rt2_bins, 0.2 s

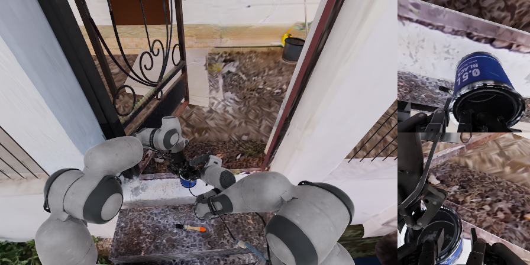R 486 -55 247, 62 32 -71, 45 -89 -1, 44. L 464 27 224, -36 -10 -93, 27 -96 0, 17. Camera -83 -32 1122, 70 -5 -71, -6 -100 0

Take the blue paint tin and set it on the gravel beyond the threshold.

0 132 130 124 128 128 128 129 128 128 128 128 128 128 255
